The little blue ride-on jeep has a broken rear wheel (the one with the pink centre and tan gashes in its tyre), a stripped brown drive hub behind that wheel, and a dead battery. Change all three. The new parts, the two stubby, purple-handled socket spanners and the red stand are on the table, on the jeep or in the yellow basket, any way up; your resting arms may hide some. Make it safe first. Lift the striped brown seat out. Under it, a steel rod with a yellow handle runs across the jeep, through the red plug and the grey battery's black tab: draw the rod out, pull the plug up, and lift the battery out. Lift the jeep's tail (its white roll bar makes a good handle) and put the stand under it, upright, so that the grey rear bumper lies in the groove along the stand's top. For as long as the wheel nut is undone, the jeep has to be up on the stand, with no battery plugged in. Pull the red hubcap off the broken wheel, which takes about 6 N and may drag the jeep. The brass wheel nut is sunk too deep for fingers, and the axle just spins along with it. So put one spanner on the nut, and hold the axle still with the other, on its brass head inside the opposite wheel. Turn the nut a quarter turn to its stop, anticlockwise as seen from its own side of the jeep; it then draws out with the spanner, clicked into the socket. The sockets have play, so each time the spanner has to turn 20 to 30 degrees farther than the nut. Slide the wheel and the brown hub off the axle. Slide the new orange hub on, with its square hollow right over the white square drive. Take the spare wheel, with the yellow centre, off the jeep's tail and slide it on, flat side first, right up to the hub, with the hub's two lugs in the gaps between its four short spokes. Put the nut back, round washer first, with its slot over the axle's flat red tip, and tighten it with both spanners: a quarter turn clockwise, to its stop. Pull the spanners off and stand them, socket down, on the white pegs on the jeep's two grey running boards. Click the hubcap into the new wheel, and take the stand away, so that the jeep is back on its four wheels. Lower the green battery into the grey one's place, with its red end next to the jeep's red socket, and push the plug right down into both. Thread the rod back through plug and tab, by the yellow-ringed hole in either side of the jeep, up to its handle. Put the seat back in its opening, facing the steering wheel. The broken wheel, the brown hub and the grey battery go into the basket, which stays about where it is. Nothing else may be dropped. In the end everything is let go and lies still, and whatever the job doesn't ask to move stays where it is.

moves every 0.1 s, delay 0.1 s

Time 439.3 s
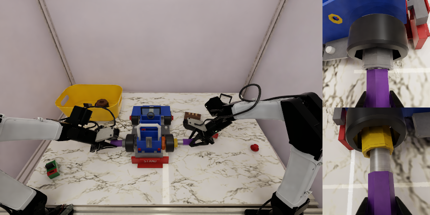C540 R533646366430571489499514599029 L449646363570568523504529404028

R500500495
R500500495
R500500495
R500500495
R500500495
R500500495
R500500495
R500500496
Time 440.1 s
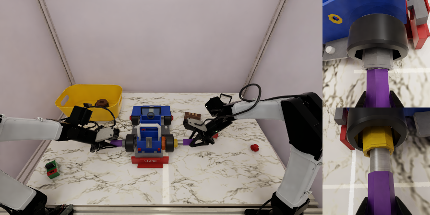C540 R533646365430571488499516599029 L449646363570568523504529404028

R499500497
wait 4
R497500499
R496500499
R494500500
R493500501499500501490
R492500500
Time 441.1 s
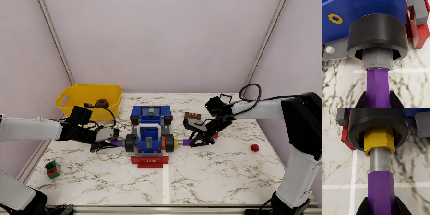C540 R533646365430571488499516599029 L449646363570568523504529404028

R490500500
R489500499
R489500500
R490500500499500501490
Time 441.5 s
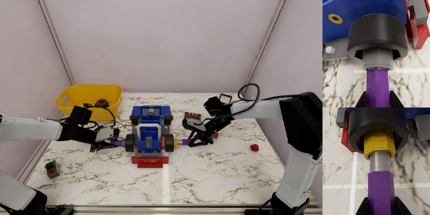C540 R532646365430570487498517599029 L449646363570568523504529404028

R491500501
R493500501
R494500501
R494500501
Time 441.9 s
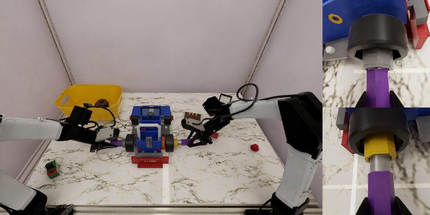C540 R531646365430570486498518598029 L449646363570568523504529404028

R494500501
R494500501
R494500501
R494500501
R494500501
R494499501
R494498501
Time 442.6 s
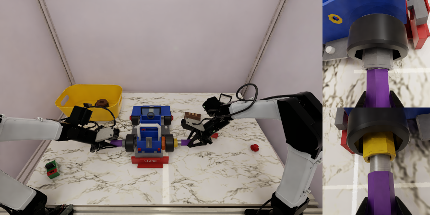C540 R531646365430570486500519598029 L449646363570568523504529404028

R494498501
R494498501
R494498501
R494498501
R495498501
R494498501
R494498501
R494498501
R497498502509499502490
R500498502516499502490
R503498502522499502490
R505496502526499501490
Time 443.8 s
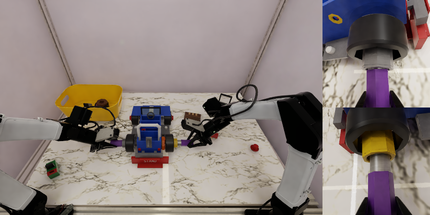C540 R531647365429570490499514599029 L449646363570568523504529404028

R506494503525499500490
R508494505523500500490
R509496506520500499490
R510497506518500499490
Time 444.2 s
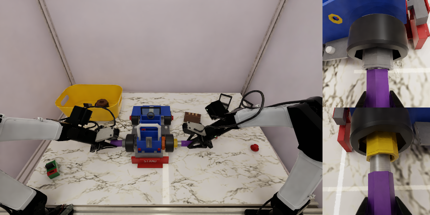C540 R531647364428569501499497600029 L449646363570568523504529404028

R510497505515500498490
R510498504513501497490
R511498504510501497490
R511499503509501497490
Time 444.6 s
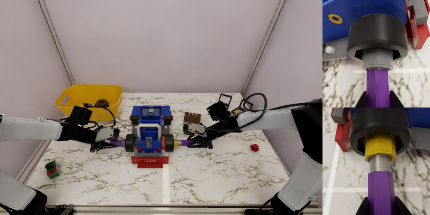C540 R531646365427568505498490599029 L449646363570568523504529404028

R510499503507501497490
R511499503507501497490
R510499502507501497490
R511499502507501497490
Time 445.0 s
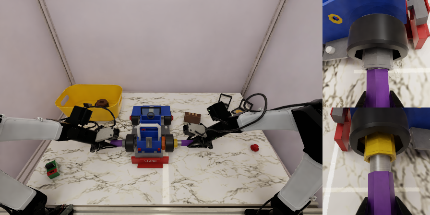C540 R531646365427568506498489599029 L449646363570568523504529404028

R511499502506502497490
R511499502506502497490
R511499502506502497490
R511499502506502497490
R510499502506502497490
R510499502505501497490
R507500503504501498490
R506502503503501498490
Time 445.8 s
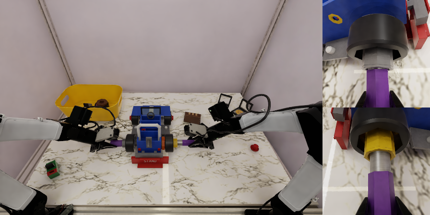C540 R532645365428569509498485599029 L449646363570568523504529404028

R506502503
R506502502
R506502502
R506501502
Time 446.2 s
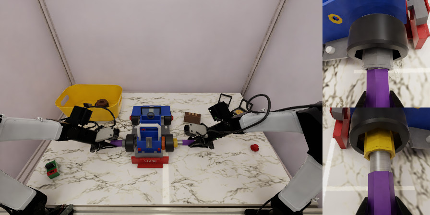C540 R532645365428569509498484599029 L449646363570568523504529404028

R506501502
R505501502
R506501502
R506501502
R506501502
R506501502
R505501502
R505501501
R503501501
R503501500
R502501500
